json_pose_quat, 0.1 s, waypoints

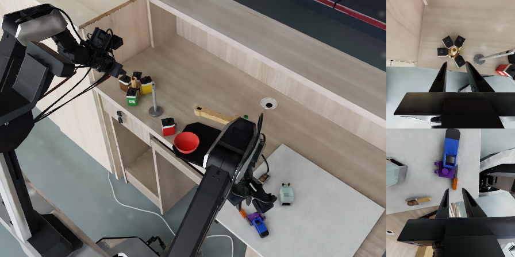R 391 -280 56, -3 -17 -98, -97 25 -1, 27. L 495 349 162, 67 4 -74, 7 -100 1, 39. Camera -151 -547 1073, 50 43 -75, 65 -76 0
{"right": {"position": [0.391, -0.280, 0.056], "rotation": [0.066, 0.610, -0.787, 0.057], "gripper": 0.027}, "left": {"position": [0.495, 0.349, 0.162], "rotation": [0.010, -0.933, -0.034, -0.357], "gripper": 0.039}}

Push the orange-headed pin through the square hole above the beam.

{"right": {"position": [0.385, -0.283, 0.036], "rotation": [0.072, 0.616, -0.782, 0.058], "gripper": 0.028}, "left": {"position": [0.495, 0.348, 0.163], "gripper": 0.040}}
